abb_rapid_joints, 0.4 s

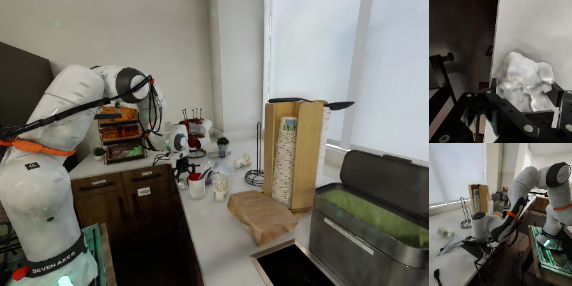R joints 17 34 15 -112 -15 144 141, 523 319 20, 0 -1 -100, 98 -18 0, 70. Camera 138 -567 512, 55 79 -27, 81 -58 -6
MoveAbsJ [16.8,34.4,14.7,-112.1,-15.5,144.4,141.4], vmax, fine, tool0;
g_MoveTo 70.4;

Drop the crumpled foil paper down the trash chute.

MoveAbsJ [16.1,32.1,15.6,-111.8,-14.5,141.9,140.6], vmax, fine, tool0;
g_MoveTo 30.2;
